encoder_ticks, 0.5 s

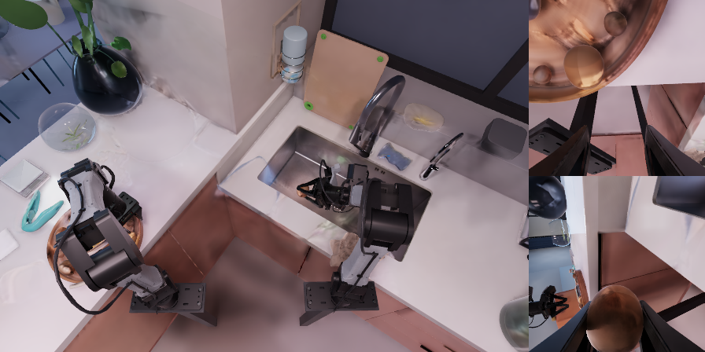R joints -11 103 38 -1 -62 26, 324 -160 53, 35 83 -42, -15 -40 -91, 37. L joints 33 88 63 -75 5 -21, 191 358 109, -9 -16 -98, 81 -58 2, 46. Camera -135 -20 968, 49 -1 -87, -1 -100 1
1926,3216,2484,2038,1340,2349,37,2428,3044,2768,1196,2104,1810,46

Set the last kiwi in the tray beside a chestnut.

2083,3242,2371,2633,1388,2762,32,2254,3146,2891,1156,2175,1593,59
